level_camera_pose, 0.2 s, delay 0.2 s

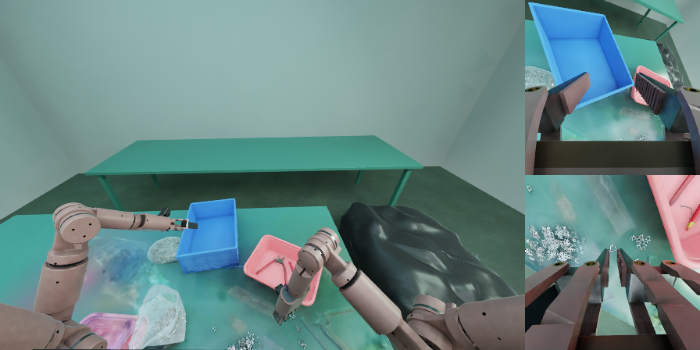R 49 694 245, -15 99 2, 83 12 55, 11. L -288 517 470, 46 72 53, 89 -39 -24, 64. Base. Camera 786, -1 53 85, 100 2 0
R512674311485599502583512555011 L428629367546572553589461476064 B500500500

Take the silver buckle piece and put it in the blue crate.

R506663319474596505566514574005 L451633353569568523572436473046
